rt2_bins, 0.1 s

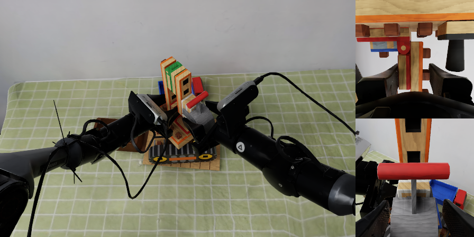R 330 -21 232, 71 63 -33, 66 -75 0, 62. L 399 40 179, 63 -75 -20, 77 64 0, 42. Camera 13 -3 711, 54 5 -84, 1 -100 -5

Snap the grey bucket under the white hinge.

0 128 128 128 128 128 128 98 128 128 128 128 128 128 176
